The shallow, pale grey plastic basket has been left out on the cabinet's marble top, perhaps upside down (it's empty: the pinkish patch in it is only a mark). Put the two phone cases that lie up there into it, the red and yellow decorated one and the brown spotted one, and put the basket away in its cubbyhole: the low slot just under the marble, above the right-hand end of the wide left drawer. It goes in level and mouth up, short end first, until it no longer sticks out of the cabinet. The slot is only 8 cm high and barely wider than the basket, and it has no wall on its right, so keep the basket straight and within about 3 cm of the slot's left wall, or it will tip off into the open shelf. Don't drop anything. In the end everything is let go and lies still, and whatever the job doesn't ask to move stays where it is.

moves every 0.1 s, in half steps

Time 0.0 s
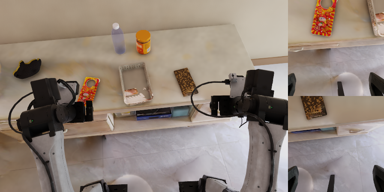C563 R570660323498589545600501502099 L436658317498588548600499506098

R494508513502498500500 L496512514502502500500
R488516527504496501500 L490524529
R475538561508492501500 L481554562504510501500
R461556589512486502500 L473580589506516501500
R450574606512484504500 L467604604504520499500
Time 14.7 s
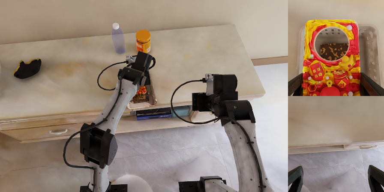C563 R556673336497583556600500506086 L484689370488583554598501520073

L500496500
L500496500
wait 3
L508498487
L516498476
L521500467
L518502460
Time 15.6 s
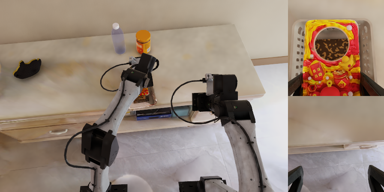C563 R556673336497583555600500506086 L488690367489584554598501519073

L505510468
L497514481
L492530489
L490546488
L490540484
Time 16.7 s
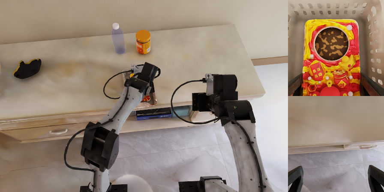C563 R556673336497583555600500506086 L489700366488583554598501520073

L492496487
L494498489
L495498493
L496498497
hold
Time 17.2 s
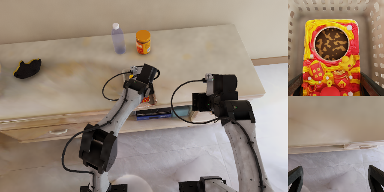C563 R556673336497583555600500506086 L488700364488583554598501520073

hold
hold
L500498500502502498514
L500498502502502498511
L500498500500502500507
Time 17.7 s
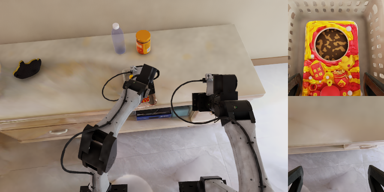C563 R556673336497583555600500506086 L488699364489583555598500520084

hold
L500506500
L500506500
L502504500
L502504500
L503486492
L504466484
L508422475
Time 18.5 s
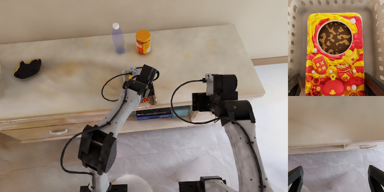C563 R556673336497583555600500506086 L487699361487585551598504519083

L514374474507500495500
L522364471512486486500
L524382471513472478500
L522438463507446465500
L518480460501424454500
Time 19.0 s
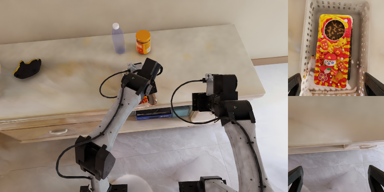C563 R556673336497583555600500506086 L489682353488586549596498527083

L517500454498408445500
L521502451497400439500
L524504445495394437500
L523510439491392434500
L521518438489396438500
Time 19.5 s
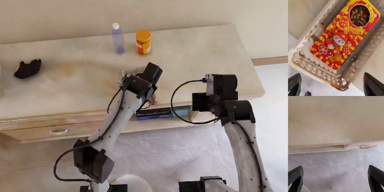C563 R556673336497583555600500506086 L492684344492592539561474575083

L521522438487400439500
L520518448489418452500
L520512460491436462500
L517506478496460475500
L514504488496476485500
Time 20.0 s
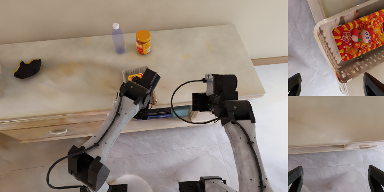C563 R556673336497583555600500506086 L493686335500595531511469595083

L509504493497488492500
L509504495499494494500
L507504495
L507504495
L505500495
